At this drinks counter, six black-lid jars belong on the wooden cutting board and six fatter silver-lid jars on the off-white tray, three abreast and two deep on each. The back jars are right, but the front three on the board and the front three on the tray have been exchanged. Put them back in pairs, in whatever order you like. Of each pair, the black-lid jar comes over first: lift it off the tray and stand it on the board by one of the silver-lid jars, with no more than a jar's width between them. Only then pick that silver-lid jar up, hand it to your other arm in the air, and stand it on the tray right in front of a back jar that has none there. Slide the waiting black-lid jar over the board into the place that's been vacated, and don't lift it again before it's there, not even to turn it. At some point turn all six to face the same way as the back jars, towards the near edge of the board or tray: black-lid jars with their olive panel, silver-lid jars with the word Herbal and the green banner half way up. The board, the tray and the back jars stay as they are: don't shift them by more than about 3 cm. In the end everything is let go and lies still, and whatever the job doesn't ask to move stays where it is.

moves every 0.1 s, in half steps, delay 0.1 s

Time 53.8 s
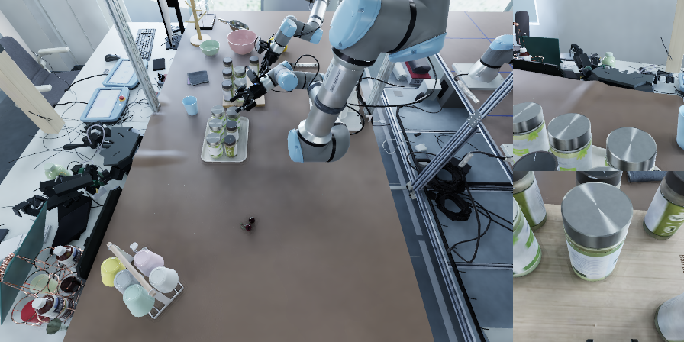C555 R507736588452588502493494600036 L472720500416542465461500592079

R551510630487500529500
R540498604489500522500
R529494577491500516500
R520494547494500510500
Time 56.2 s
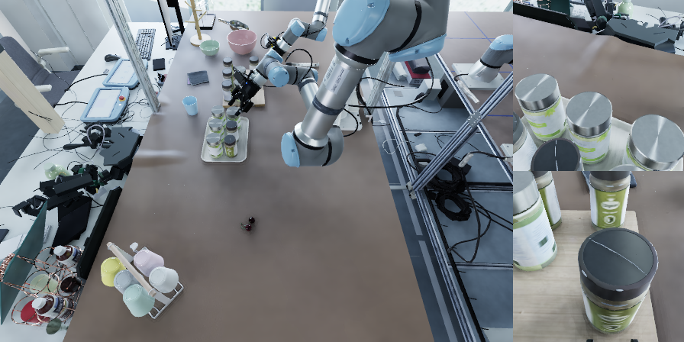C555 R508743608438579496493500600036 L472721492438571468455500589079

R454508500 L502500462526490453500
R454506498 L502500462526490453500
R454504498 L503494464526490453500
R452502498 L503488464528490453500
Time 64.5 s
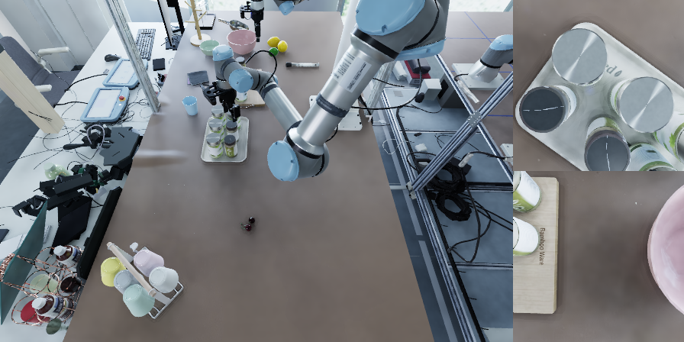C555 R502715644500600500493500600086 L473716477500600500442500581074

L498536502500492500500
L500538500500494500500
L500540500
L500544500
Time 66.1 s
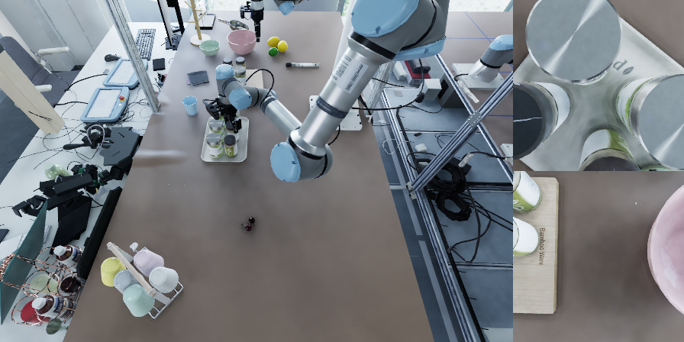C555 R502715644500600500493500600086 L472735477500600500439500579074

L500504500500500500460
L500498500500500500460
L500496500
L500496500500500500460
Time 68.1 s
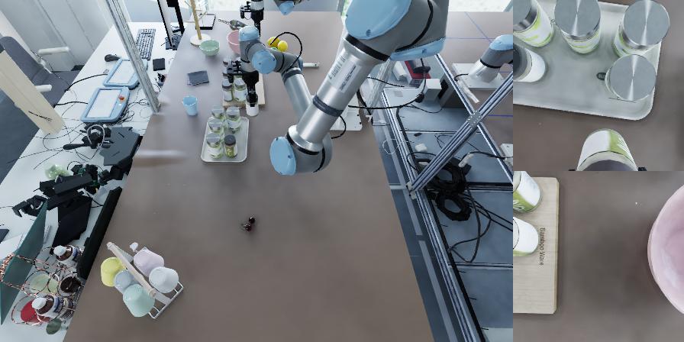C555 R502715644500600500493500600086 L498706493501600499490501599058

L521486513500510500490
L510492508
L504496506
L502498504
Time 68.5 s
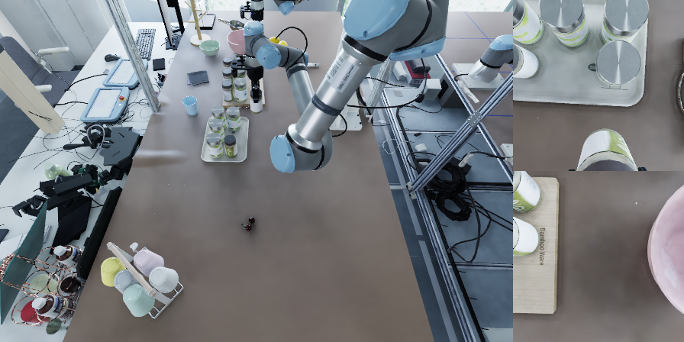C555 R502715644500600500493500600086 L502703495501600499496501600058

hold
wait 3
L498502502502502500490
L496504508502506500490
L495510516500514500490
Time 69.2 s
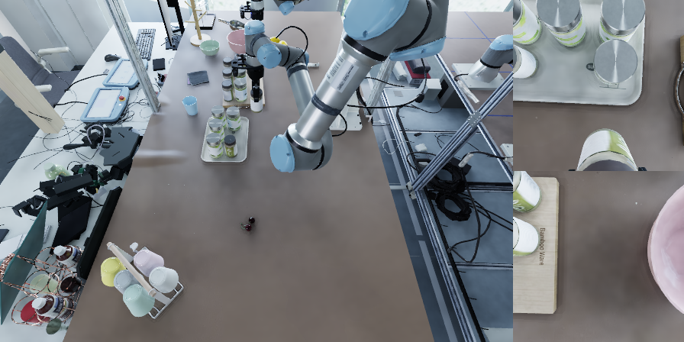C555 R502715644500600500493500600086 L502703496500600500497500600058

L491514526500522500490
L490520542500532500490
L488524557500542500490
L487528571500552500490
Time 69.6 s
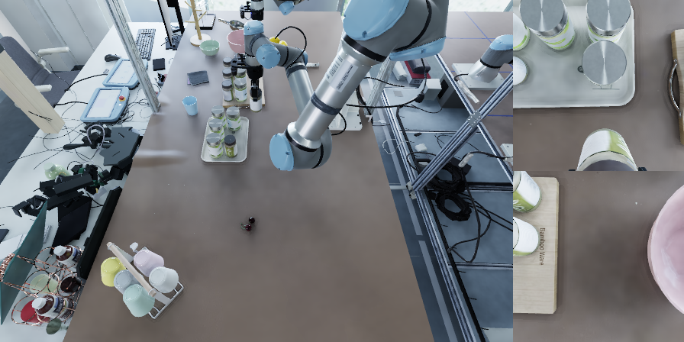C555 R502715644500600500493500600086 L501704498500600500503500600058

L487532583500562500490
L486534593498570500490
L486536603498578500490
L489538613498584500490
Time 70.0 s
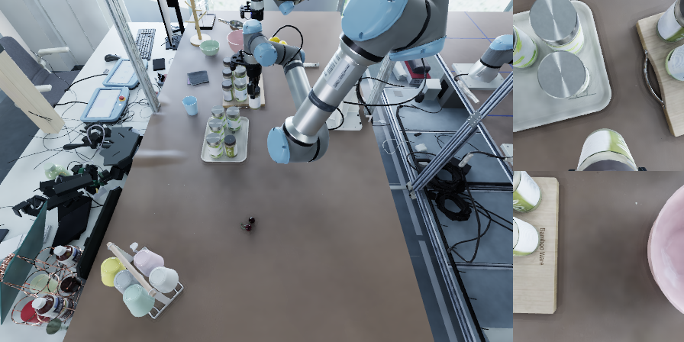C555 R502715644500600500493500600086 L499708508500600500529500596058

L491538620500588500490
L493538626500592500490
L497536630500596500490
L499534634500600500490
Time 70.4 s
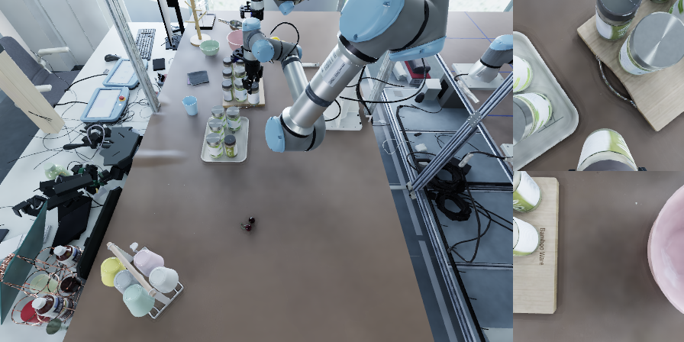C555 R502715644500600500493500600086 L498712522500600500561500579058

L504532638500602500490
L508530640500604500490
L512528640500604500490
L516524637500602500490
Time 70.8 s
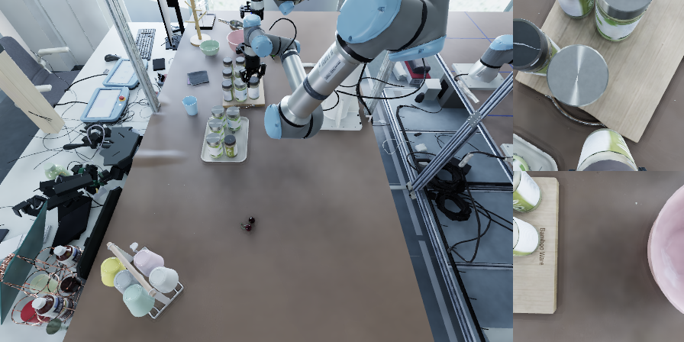C555 R502715644500600500493500600086 L498716538500600500588500547058

L520522635500600500490
L521518631500598500490
L523514625500596500490
L525512619500592500490
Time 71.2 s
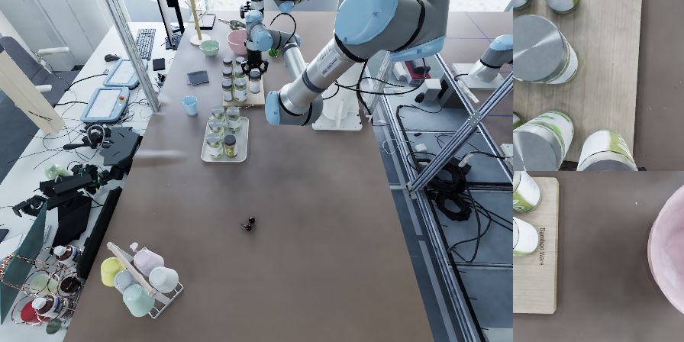C555 R502715644500600500493500600086 L500719553500600500599500512058

L527508611500588500490
L528506603500580500490
L528504593500574500490
L525502583500566500490
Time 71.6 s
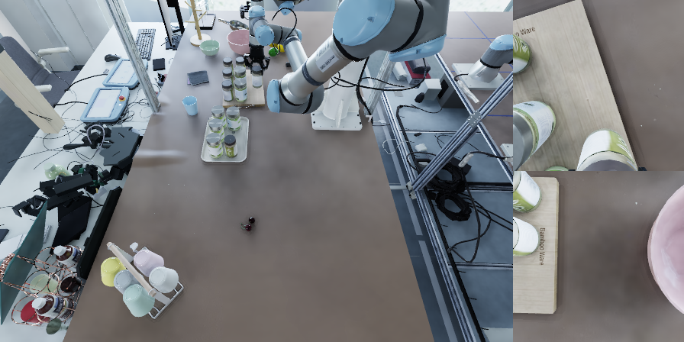C555 R502715644500600500493500600086 L503720568500600500596500470058

L523500571500558500490
L520500559500550500490
L518498547500540500490
L513498533500528500490
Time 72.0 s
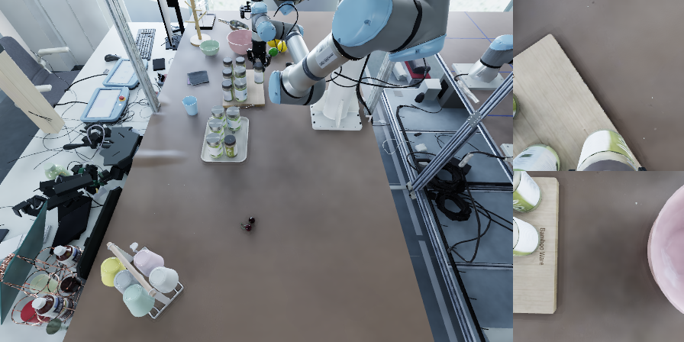C555 R502715644500600500493500600086 L505721577500600500586500449058

L509498522500518500490
L505500514500510500490
L502500508
L502500504
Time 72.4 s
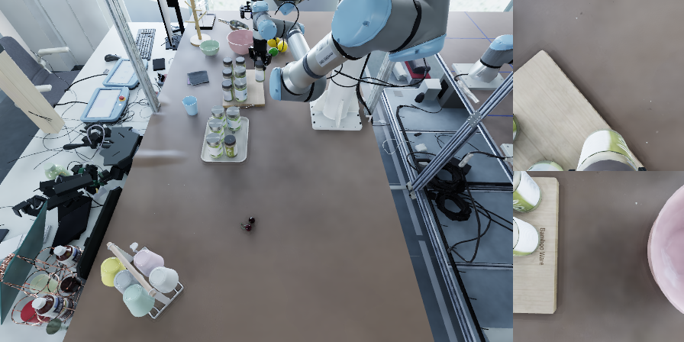C555 R502715644500600500493500600086 L507721580500600500580500440058

hold
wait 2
L494508500
L486518499
L478528499
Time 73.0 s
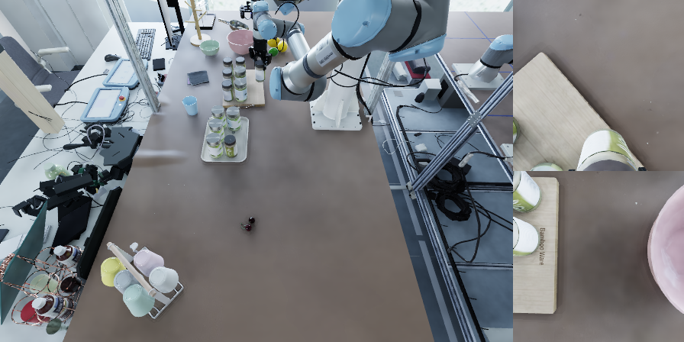C555 R502715644500600500493500600086 L507721581500600500579500439058

L472532499
L474526497
L472528497
L472530497
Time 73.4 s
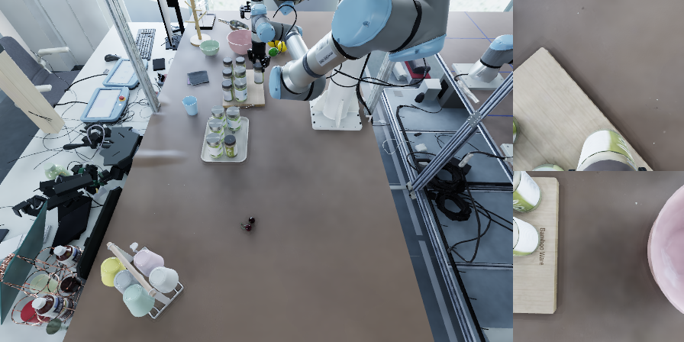C555 R502715644500600500493500600086 L505724581500600500579500439058

L470532497
L468536497
L472528497
L480526497
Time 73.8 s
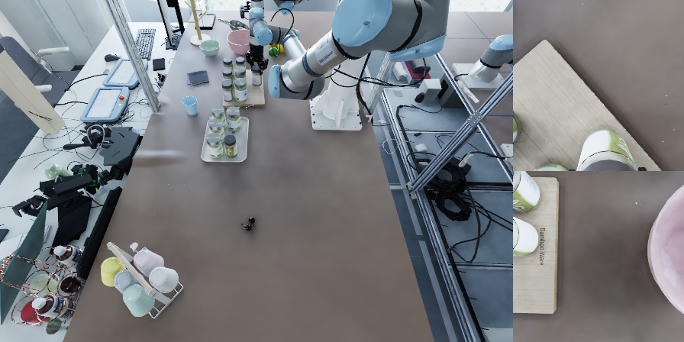C555 R502715644500600500493500600086 L502729581500600500579500439058

L486524499
L490518498
L492516498
L494510498500500500516
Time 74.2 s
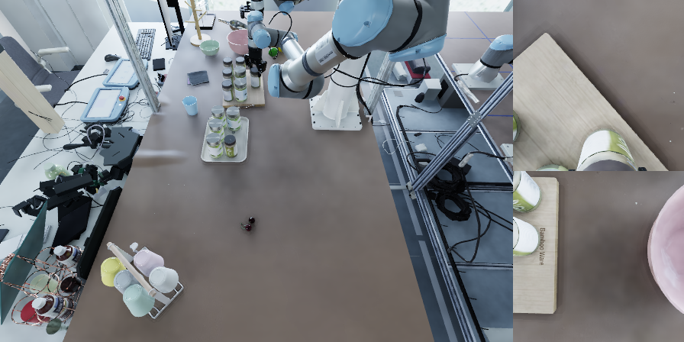C555 R502715644500600500493500600086 L500732581500600500579500439058

L496506498500500500516
L496502498500500500516
L496502498500500500516
L498478496500498500515
